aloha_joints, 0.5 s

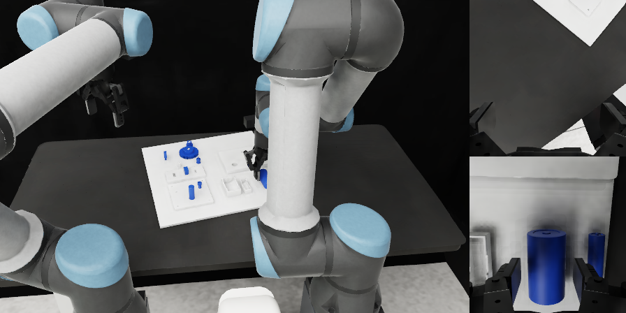R joints -185 -80 132 -142 -90 -16, 428 -154 44, 0 0 -100, 19 -98 0, 43. L joints -205 -117 116 -90 -90 19, 329 248 318, 0 0 -100, -69 -73 0, 85. Camera -576 66 824, 81 -10 -58, -13 -99 0
[-3.572, -2.040, 2.029, -1.564, -1.565, 0.326, 1.00, -3.234, -1.388, 2.301, -2.484, -1.571, -0.279, 0.50]

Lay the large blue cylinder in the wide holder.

[-3.572, -2.040, 2.029, -1.564, -1.565, 0.326, 1.00, -3.234, -1.380, 2.303, -2.495, -1.571, -0.279, 0.39]
